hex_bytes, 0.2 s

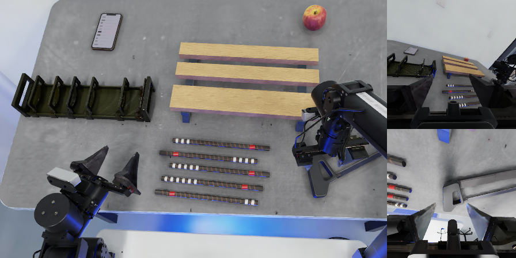R 251 805 253, 1 97 -25, 99 2 11, 77. L -223 669 248, 42 17 89, 87 -36 -34, 90. Camera 863, -8 91 41, 100 9 0

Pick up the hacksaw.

8008008007FD7F8801230800800800800800800000
